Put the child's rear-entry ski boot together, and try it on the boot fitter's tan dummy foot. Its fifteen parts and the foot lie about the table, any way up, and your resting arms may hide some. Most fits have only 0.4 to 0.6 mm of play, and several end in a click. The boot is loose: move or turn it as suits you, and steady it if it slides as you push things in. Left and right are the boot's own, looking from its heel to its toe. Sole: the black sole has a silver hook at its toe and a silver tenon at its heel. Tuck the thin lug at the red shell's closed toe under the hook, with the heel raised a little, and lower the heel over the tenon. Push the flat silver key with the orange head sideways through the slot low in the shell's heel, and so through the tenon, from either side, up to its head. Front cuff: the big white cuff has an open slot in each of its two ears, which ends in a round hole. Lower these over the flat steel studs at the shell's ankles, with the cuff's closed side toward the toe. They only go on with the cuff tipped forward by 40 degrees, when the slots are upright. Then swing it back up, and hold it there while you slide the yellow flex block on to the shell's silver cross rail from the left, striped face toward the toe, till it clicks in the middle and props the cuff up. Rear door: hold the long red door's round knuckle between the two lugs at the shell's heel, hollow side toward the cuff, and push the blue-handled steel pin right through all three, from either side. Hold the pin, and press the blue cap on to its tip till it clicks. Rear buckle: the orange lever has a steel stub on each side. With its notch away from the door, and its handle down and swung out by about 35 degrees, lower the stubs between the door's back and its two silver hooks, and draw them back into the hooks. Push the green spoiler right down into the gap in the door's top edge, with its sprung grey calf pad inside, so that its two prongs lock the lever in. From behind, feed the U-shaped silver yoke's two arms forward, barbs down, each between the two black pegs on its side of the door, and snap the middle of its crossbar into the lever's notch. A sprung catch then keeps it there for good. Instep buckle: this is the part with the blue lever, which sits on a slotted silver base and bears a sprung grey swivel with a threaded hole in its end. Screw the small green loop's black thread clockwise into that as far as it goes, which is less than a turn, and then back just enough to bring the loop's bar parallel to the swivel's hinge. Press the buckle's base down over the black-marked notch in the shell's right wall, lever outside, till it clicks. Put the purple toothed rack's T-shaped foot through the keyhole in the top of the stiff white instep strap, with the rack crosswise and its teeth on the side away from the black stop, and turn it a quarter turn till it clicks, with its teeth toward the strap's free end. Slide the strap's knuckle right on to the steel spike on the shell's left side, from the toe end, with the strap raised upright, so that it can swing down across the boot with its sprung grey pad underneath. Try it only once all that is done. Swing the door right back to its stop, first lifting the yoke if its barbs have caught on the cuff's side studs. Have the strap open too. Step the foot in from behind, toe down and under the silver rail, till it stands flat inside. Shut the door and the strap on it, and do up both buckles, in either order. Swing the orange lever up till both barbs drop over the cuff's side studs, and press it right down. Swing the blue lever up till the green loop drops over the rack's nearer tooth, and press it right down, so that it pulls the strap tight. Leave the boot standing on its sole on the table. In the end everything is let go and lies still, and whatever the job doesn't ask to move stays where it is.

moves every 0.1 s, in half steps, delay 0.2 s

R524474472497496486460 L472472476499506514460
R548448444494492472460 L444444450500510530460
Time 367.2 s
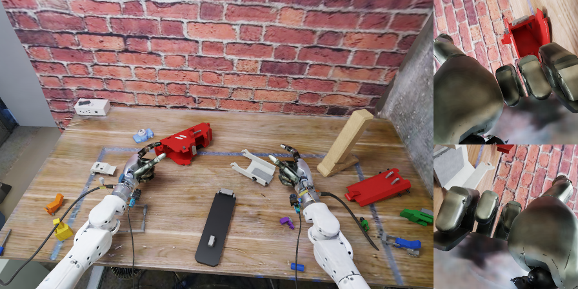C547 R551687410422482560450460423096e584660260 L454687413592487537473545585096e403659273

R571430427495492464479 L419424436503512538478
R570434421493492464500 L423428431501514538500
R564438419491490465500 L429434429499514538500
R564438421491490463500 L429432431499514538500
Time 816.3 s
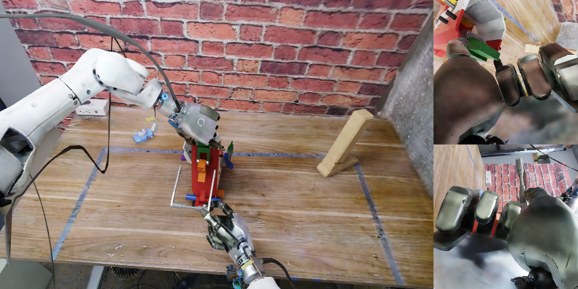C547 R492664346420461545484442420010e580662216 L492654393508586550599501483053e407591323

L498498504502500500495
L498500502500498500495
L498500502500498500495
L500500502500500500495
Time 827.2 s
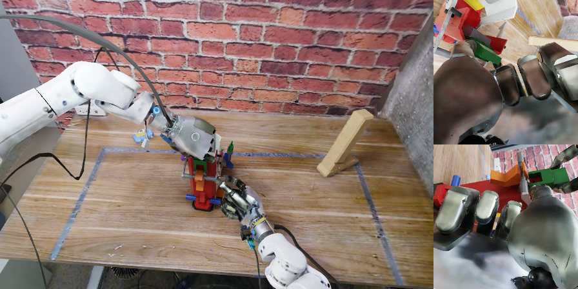C547 R505668370421469552482431430046e582665232 L489652380509586551599500483033e395590317

R562498499502504494507 L499500480
R569494505500504494500 L495502462
R579488510501506492500 L490504451
R551492506502504496500 L494504466e474494480
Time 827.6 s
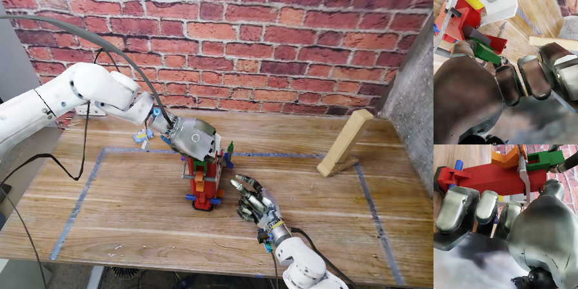C547 R518668369421471554478431431069e587661229 L489652377508585551599501483033e394590315

R551492506502504496500 L493506464
R563490509502504494500 L491508457
R579486514501506492500 L488510449
R551492508502504494500 L494508466
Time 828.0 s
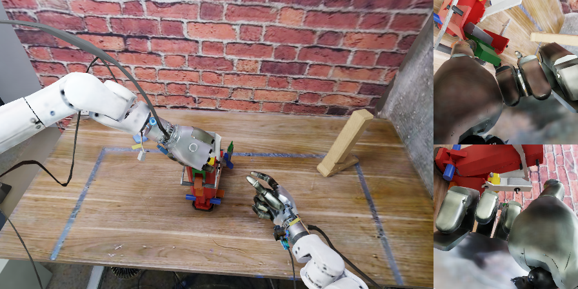C547 R529665371422473556474433430069e592658227 L488653370508585551599501483033e389590311

R551494508502504494500 L493510464
R563492509502504494500 L493514458
R581488514502506494500 L490518449
R553492508500504496500 L493512464
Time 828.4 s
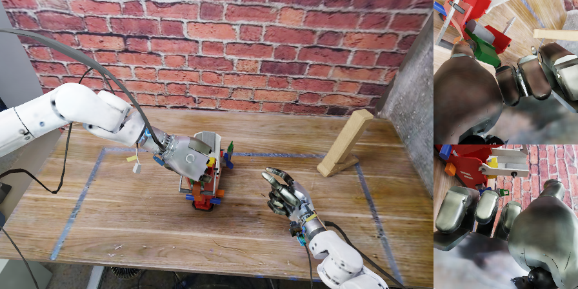C547 R540663372422475557470435430069e596655226 L486655364508585552599501483033e385590307

R551496510502506494500 L493516464
R561494516501508492500 L493518460
R578490520503510490500 L492524450
R553492512501506492500 L495518464
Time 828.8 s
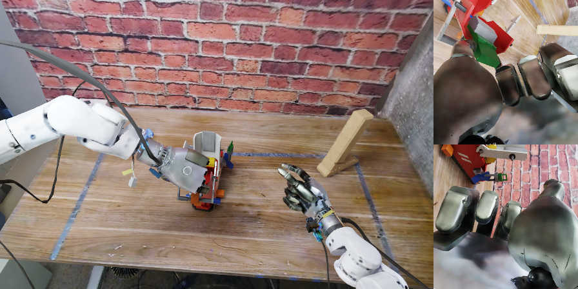C547 R551662374423477560465436431069e599652226 L485657357508585552599501483033e381592303

R551498516501508490500 L496520466
R560498522503510488500 L493524462
R576496528505512486500 L491530453
R552492520503508492500 L494522466
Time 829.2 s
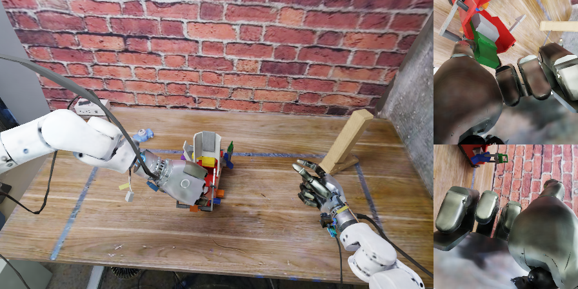C547 R563661378426482564456440433069e601650227 L484661350508585552599501483033e378593299

R550494522503510490500 L494524468
R558494528505512488500 L494528466
R575494533505514486500 L491536457
R550492522503510490500 L494526468
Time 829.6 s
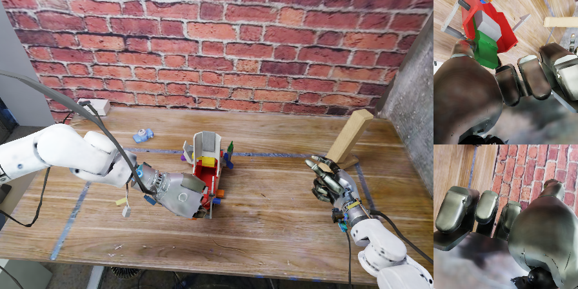C547 R574661382429486569448445435069e602649229 L483666344509585552599500483033e375595295

R550492522503510490500 L494526470
R558494528505510488500 L494532470
R575494533505514484500 L493540462e488522473
R548494523503510490500 L494528472e493520480
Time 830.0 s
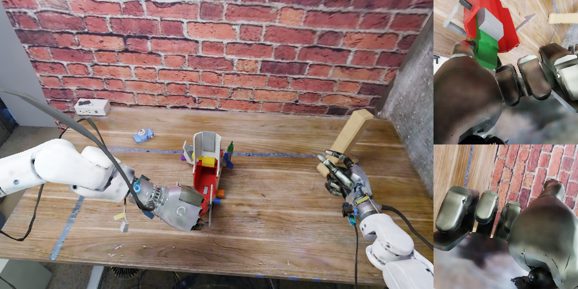C547 R585660387433490574439451438069e603649231 L482671339509585552598500483033e373597291

R546492523503508490500 L494530474
R558496528505510488500 L494536472
R573494533505514486500 L492542467
R546494523503510492500 L494530476
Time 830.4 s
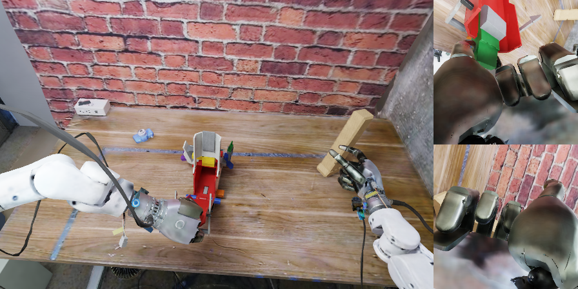C547 R594660391437493577432457441069e604648234 L482676335509585552598500483033e372599288

R546492523503510490500 L495530480
R558494528505510486500 L494536478
R573494533505514486500 L492542475
R548494523503508492500 L495528482
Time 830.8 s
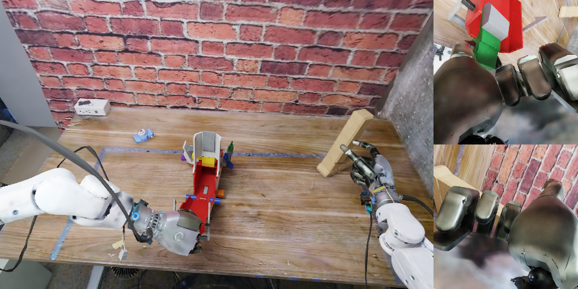C547 R604660395442496582425464445069e604648238 L481682331509585552598500482033e371601286

R544492525503508492500 L495522486
R556494530505510488500 L497522488
R565492533505514486500 L495524486
R546492527503510490500 L495516490
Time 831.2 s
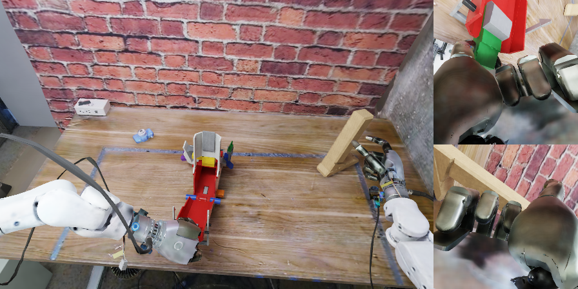C547 R615660400447498585419471449069e604648243 L480686329509585551598500483033e371603284

R526494530504506494500 L497512492
R519496535504504496500 L497512492
R515496535502504498500 L497512492
R512492529 L498510494
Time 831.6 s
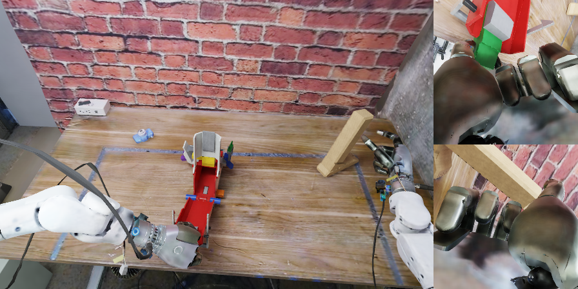C547 R622659406452500588414477454069e604648250 L480689328509585551599500483033e371604284

R510492523502502498500 L498508494
R509496519 L498508494
R505498518502502498500 L498508494
R505496518 L496508494
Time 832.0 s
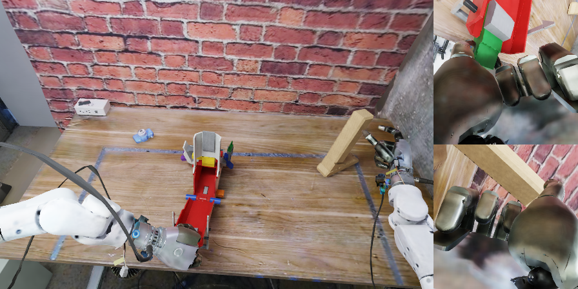C547 R624659409453500588414478455069e603648254 L480690327509585551599500483033e371604284

R505496518502502498500 L496508494
R507496516 L496508494
R503496510 L496506496
R500496504 L496506496
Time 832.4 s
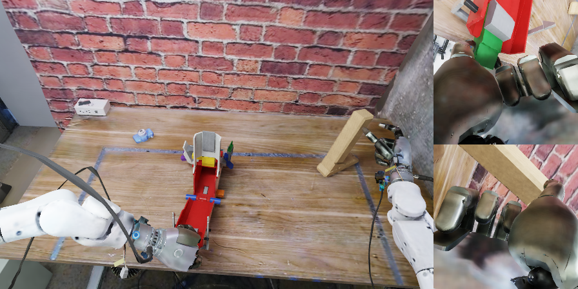C547 R626659412455500589413479456069e602648257 L480690327509585551599500483033e371604283

R498498502 L498506496
L498504496
L496504496
L496504496
L498504496
L498504496
L496504496
L496504496
L498504496
L498504496
L498504496
R495500514500502500500 L498502498
R488502529 L500500500
R490500523
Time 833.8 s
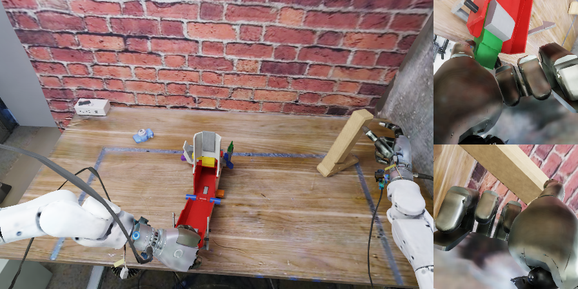C547 R625659414455500589413480456070e601648259 L480691327509585551599500483033e371605284

R491498521 L500502500500500500520
R493500521 L500500500500500500520
R490500523 L498500500500500500510
R495500514
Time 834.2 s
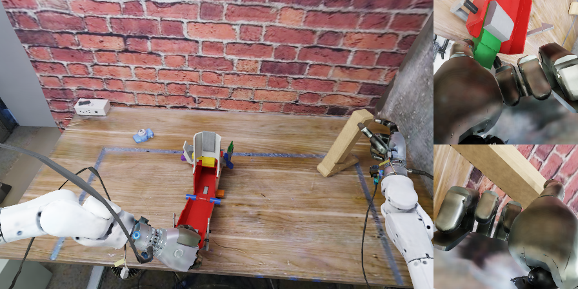C547 R623659418455500589413480456070e600648263 L480691327509585551599500483046e371605284

R497498510
R497500512
R495500514
R495500514
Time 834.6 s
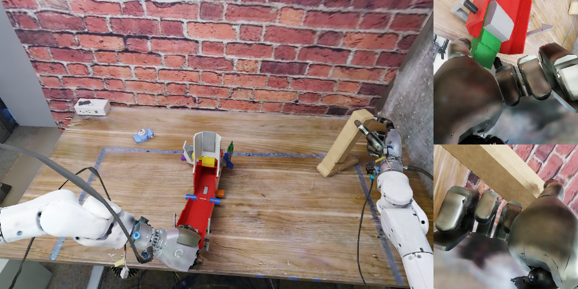C547 R622659421455500589413480456070e599648266 L480691327509585551599500483047e371605284

R495498514
R497498508
R498498504500502500487
R502500500500502500487
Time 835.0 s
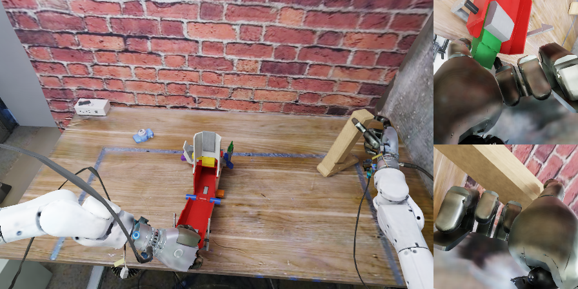C547 R621659423455500589413480456070e598648268 L480691327509585551599500483047e371604284

R500500500500500500495
hold
hold
hold
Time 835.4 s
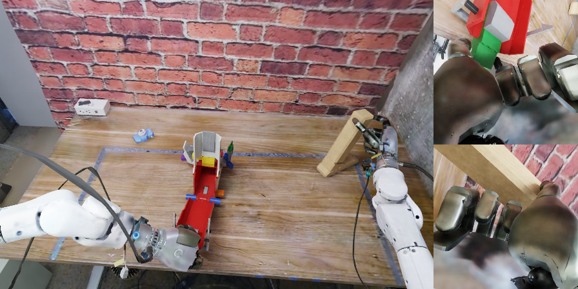C547 R621659423455500590412480456058e598648268 L480691327509585551599500483047e371604284

hold
R500500500500500500460
R500500500500500500460
R500500500498502500460
R500500500500500500460
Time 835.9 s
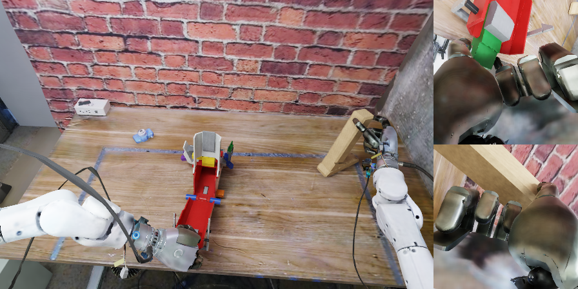C547 R621659423456500590412480457050e598648268 L480691327509585551599500483047e371604284

R500500500500500500460
hold
hold
hold
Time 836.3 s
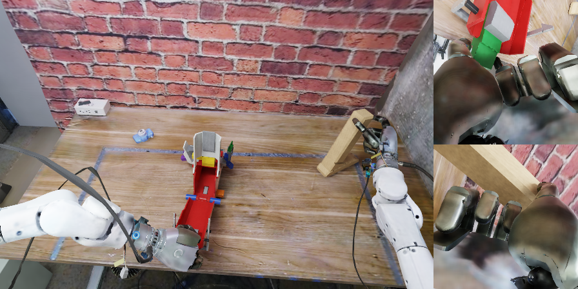C547 R621659423456500590412480456050e598648268 L480691327509585551599500483047e371604284

hold
R494482494
R487466491
R466440480500494500490
R454424473500490500490
R444434470500486500490
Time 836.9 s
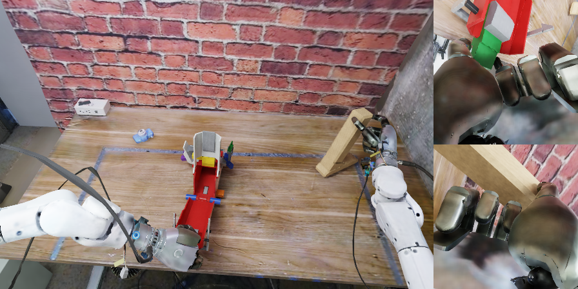C547 R616653421454501589413478455050e600647264 L480691327509585551599500483047e371604284

R440452468498484500490
R438468468496482502490
R462478479498488500490
R462478481500490500490
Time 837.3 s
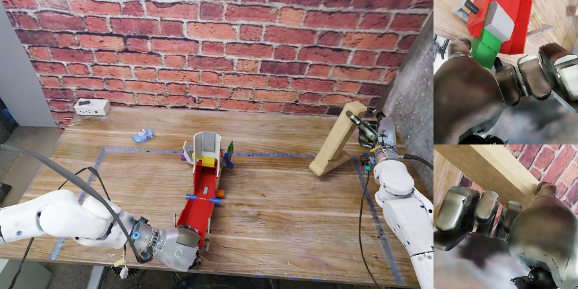C547 R605644416445502584419475447050e604645259 L480691327509585551599500483047e371604284

R448478476498486502490
R432472471496482502490
R460480481498488500490
R460478481500488500490
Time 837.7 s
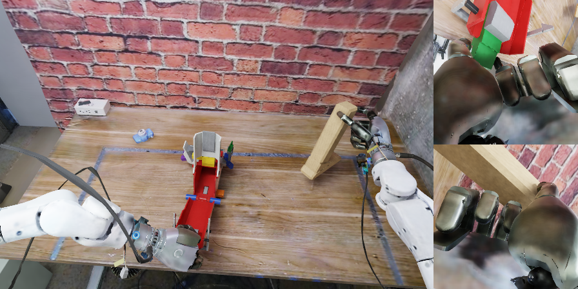C547 R596642412438503579424473441050e606644256 L480691327509585551599500483047e371604284

R448478476498486502490
R432472471496482502490
R460480481498488500490
R460478481500488500490
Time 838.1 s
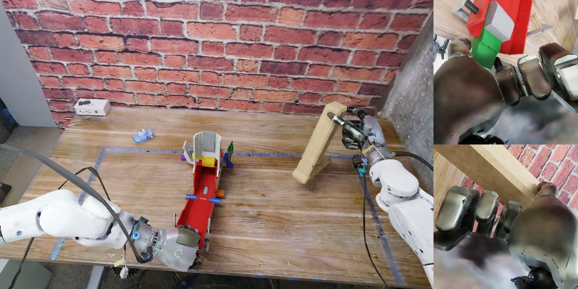C547 R585638407431504572431470434050e608642254 L480691327509585551599500483047e371604284

R448478476498486502490
R432472471498482504490
R460480481500488502490
R460480481498488500490
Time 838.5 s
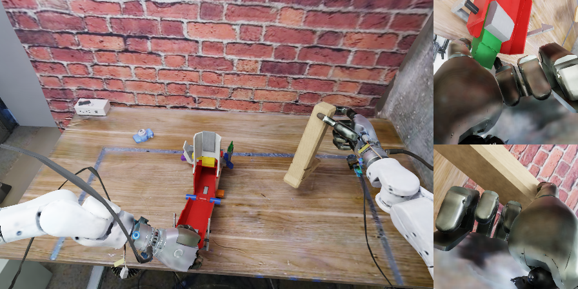C547 R576635403425504566437468429050e609641252 L480691327509585551599500483047e371604284

R448478476496486502490
R432470471498482502490
R459476483500488502490
R459476483500488502490
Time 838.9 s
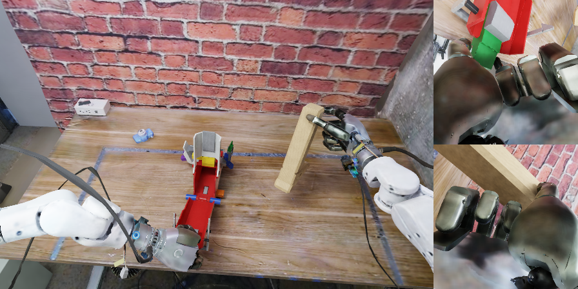C547 R566633399419504558444465425050e610639252 L480691327509585551599500483047e371604284

R448472480498486502490
R432466473498482502490
R459474483500488500490
R459476483500488502490
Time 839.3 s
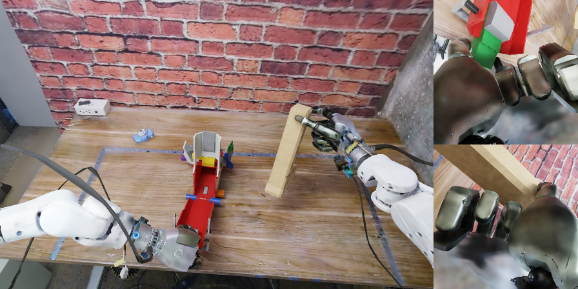C547 R555629395413504550453462420050e611638253 L480691327509585551599500483047e371604284

R446476478498486502490
R430470471498482502490
R457476483500488502490
R457476483500488502490
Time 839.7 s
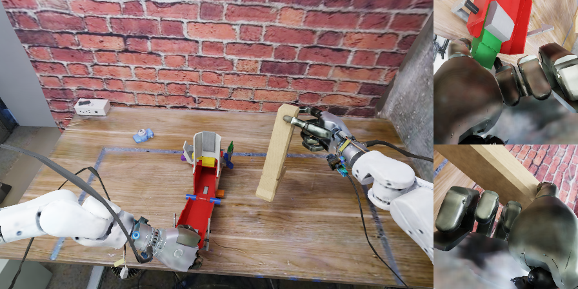C547 R546626391409504542460460418050e611637255 L480691327509585551599500483047e371604284

R446476478498484502490
R430470471496480502490
R457476483500488502490
R457474485500490502490
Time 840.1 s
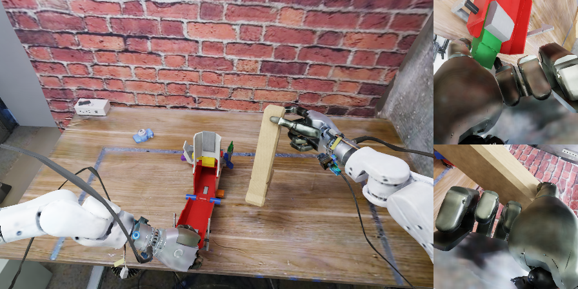C547 R536623387406503533469457415050e611636258 L480691327509585551599500483047e371604284

R444476480498486502490
R428468473498482504490
R455474485500488504490
R451478492502492502490
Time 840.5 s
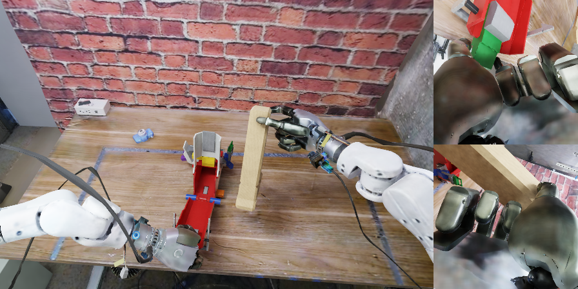C547 R526620383403502525477455414050e611635262 L480691327509585551599500483047e371604284

R437482495500492502490
R419476490498488504490
R417476496500492504490
R420480506
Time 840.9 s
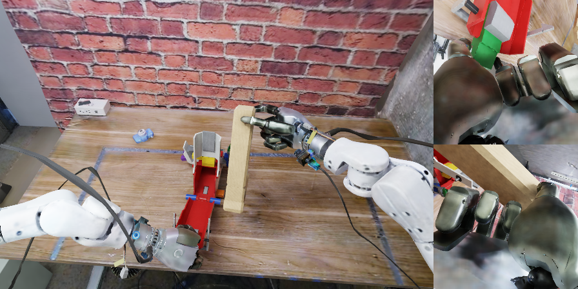C547 R516618381402502519482453414050e608636269 L480691327509585551599500483047e371604284

R420484506
R444486502
R454492503
R459500509
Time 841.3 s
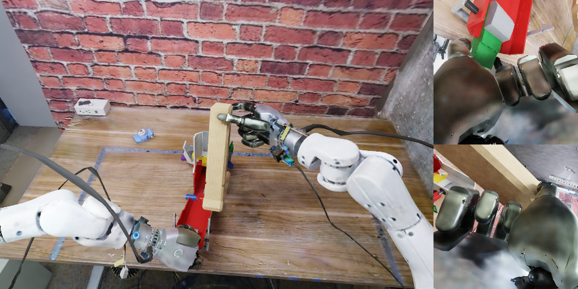C547 R503617383402501518483453413050e602638277 L480691327509585551599500483047e371604284

R456504507
R464502505
R476500504
R484502505
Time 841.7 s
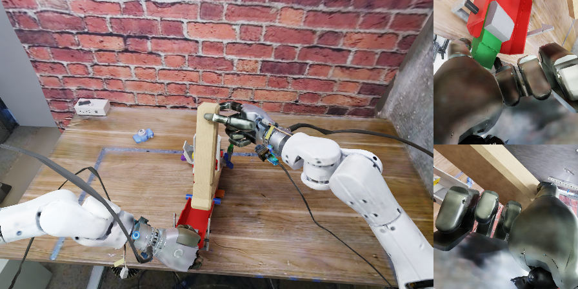C547 R495618384402501518483453413050e598640281 L480691327509585551599500483047e371604284

R490504505
R490506505
R490508505
R488510503
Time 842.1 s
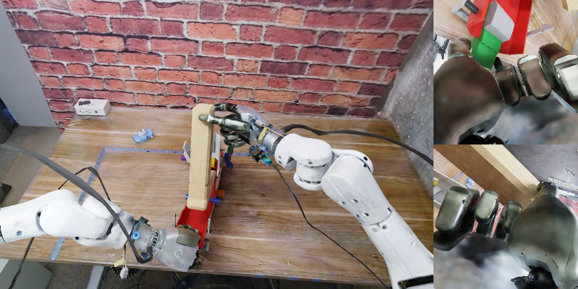C547 R494620385402501518483454413050e596641282 L480691327509585551599500483047e371604284

R488510503
R492504501
hold
R498496498
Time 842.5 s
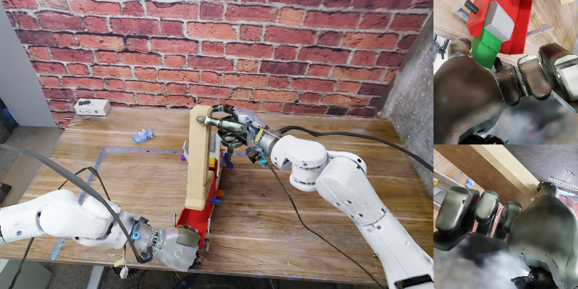C547 R492622386402501518483454413050e595642282 L480691327509585551599500483047e371604284

R498496498
R498496498
R498496500
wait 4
R503518510
R503540518
R503558520
